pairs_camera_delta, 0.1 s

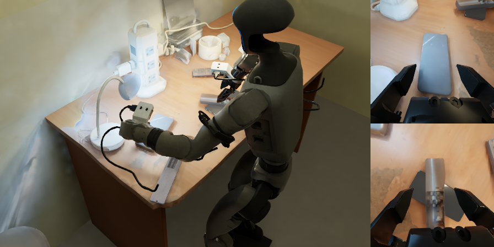R 132 -112 1348, -48 57 67, 22 -66 72, 81. L -116 23 1218, 28 2 96, 93 24 -28, 82. Camera 898, 0 -73 -68

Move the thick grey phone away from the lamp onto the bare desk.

R: rotation rx=-0.1 ry=+0.0 rz=+0.0 grip=+1 | L: position x=+2 y=-1 z=+8 rotation rx=-0.2 ry=+0.5 rz=+0.3
